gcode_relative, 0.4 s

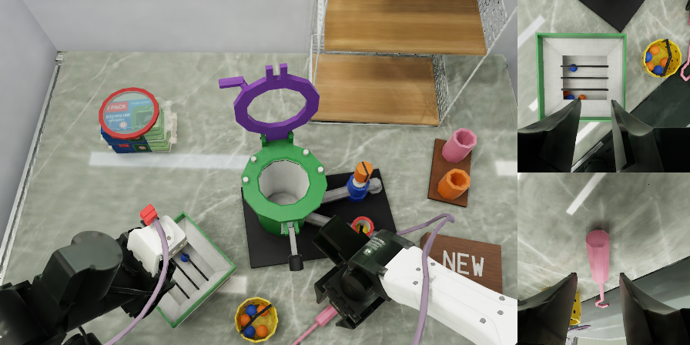R 128 -112 35, -5 4 -100, -75 -66 0, 45. L 143 170 204, 51 -49 -71, -68 -73 0, 31. Camera 6 -4 869, 43 5 -90, 5 -100 -3

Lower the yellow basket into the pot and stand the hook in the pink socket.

T1 G91 G1 X-3.7 Y-3.4 Z-10.0 A-1.1 B1.1 C0.1 S44.7
T2 G91 G1 X0.0 Y0.0 Z0.0 A0.0 B0.0 C0.0 S30.3
